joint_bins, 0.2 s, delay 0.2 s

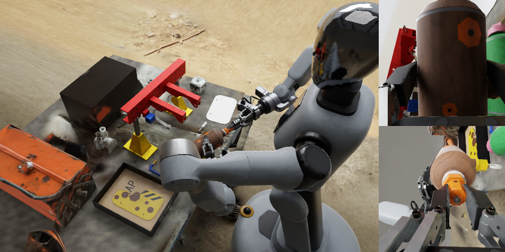R joints -151 -12 63 130 138 8 -31, 308 -41 212, 46 87 -18, -6 -17 -98, 20. L joints 132 53 -31 -128 -3 8 -67, 356 57 192, 56 -80 -20, -35 -1 -94, 76. Camera 40 778 1189, 32 -58 -75, -87 -49 1

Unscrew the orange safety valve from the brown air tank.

132 128 125 128 70 155 143 0 128 128 128 128 128 128 128 90
